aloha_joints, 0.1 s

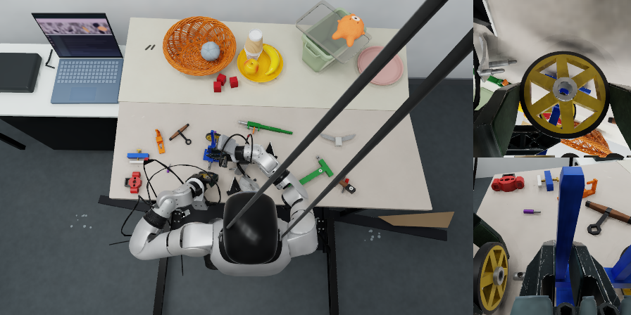R joints -52 -11 35 13 25 26 41, 291 130 81, 10 93 -35, 99 -12 -6, 10. L joints 4 63 8 -43 65 -46 -45, 219 136 46, 58 -34 -74, 9 93 -35, 68. Camera -37 39 1046, 31 0 -95, 1 -100 1
[0.076, 1.101, 0.139, -0.759, 1.128, -0.797, -0.778, 0.83, -0.908, -0.199, 0.602, 0.230, 0.439, 0.460, 0.707, 0.12]

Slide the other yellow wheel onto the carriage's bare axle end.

[0.022, 1.104, 0.076, -0.734, 1.139, -0.798, -0.795, 0.34, -0.908, -0.199, 0.602, 0.230, 0.439, 0.461, 0.707, 0.00]
